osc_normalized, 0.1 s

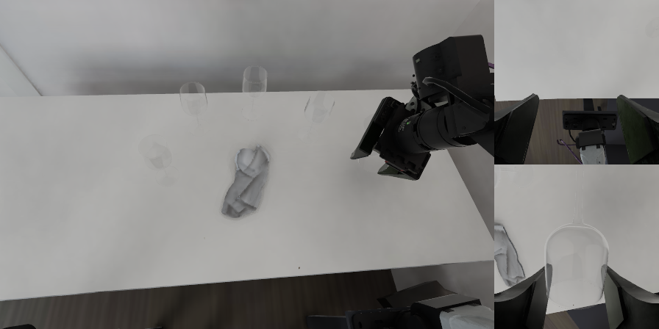R 287 -265 127, 43 0 -90, -48 -85 -22, 56. L 273 357 299, 45 0 -89, 0 -100 0, 87. Camera 51 0 563, 48 -7 -88, -7 -100 4

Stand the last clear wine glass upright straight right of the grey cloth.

[0.001, 0.010, 0.016, 0.077, 0.051, -0.062, 0.66, 0.000, 0.000, 0.000, 0.000, 0.000, 0.000, -1.00]
